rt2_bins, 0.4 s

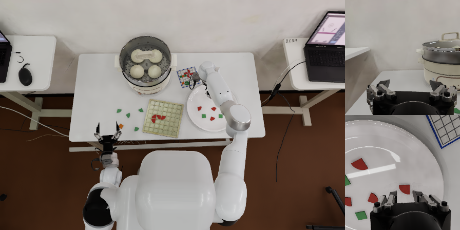R 613 -270 32, -6 -25 -97, 97 -25 0, 37. L 380 319 194, 97 15 -18, 14 -99 -8, 90. Camera 49 -21 1396, 30 0 -95, 2 -100 1

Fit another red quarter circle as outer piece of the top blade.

0 128 128 129 128 128 129 151 128 128 128 128 128 128 0
